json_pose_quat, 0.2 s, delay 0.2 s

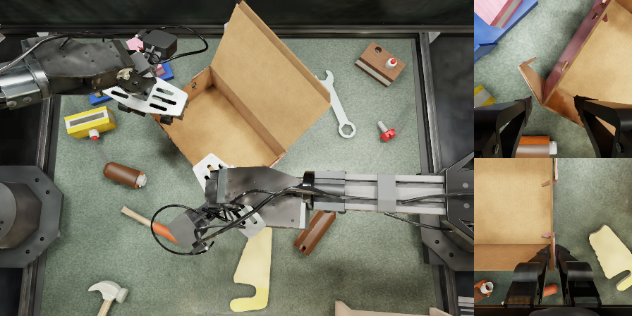R 39 11 71, 1 0 -100, -76 -65 -1, 5. L 198 170 79, -1 -2 -100, -31 -95 2, 46. Camera -1 2 712, 18 1 -98, 1 -100 0
{"right": {"position": [0.039, 0.011, 0.071], "rotation": [0.003, -0.908, 0.419, -0.004], "gripper": 0.005}, "left": {"position": [0.198, 0.170, 0.079], "rotation": [0.011, 0.988, -0.156, -0.002], "gripper": 0.046}}

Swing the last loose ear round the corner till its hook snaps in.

{"right": {"rotation": [0.003, -0.908, 0.420, -0.004], "gripper": 0.000}, "left": {"position": [0.213, 0.173, 0.072], "rotation": [-0.002, 0.959, -0.285, 0.002]}}
